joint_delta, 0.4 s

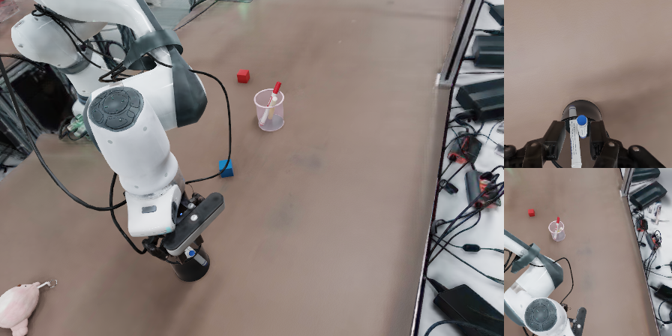R joints -15 30 -21 -101 13 129 -25, 549 -362 121, 0 0 -100, -25 -97 0, 28. Camera 878 -596 738, -35 57 -74, 91 41 -12

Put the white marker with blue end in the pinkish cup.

R489518507521504497498472
